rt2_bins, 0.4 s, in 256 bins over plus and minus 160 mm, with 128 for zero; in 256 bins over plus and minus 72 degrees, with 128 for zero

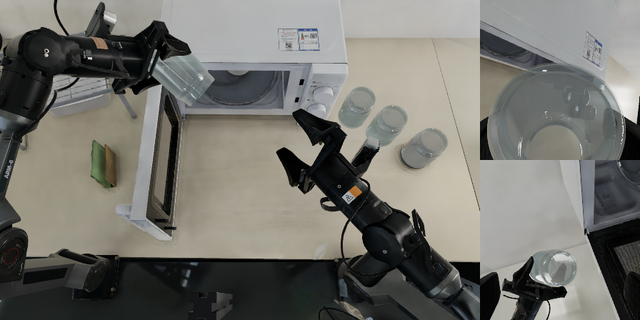R 215 -131 333, 79 61 -8, -23 18 -96, 99. L 341 87 378, 43 -63 -64, 16 -64 75, 75. Camera -47 -48 866, 38 2 -93, 1 -100 -2

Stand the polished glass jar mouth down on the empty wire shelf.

0 137 117 118 119 137 123 0 143 161 127 135 124 134 167
